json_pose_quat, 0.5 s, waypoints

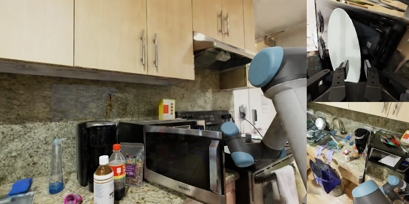R 318 -520 31, -11 -81 -57, 8 57 -82, 32. Camera 308 526 296, 48 -88 5, -88 -48 -2
{"arm": {"position": [0.318, -0.520, 0.031], "rotation": [0.031, -0.063, -0.885, 0.461], "gripper": 0.032}}

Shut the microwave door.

{"arm": {"position": [0.319, -0.500, 0.035], "rotation": [0.030, -0.063, -0.895, 0.440], "gripper": 0.031}}
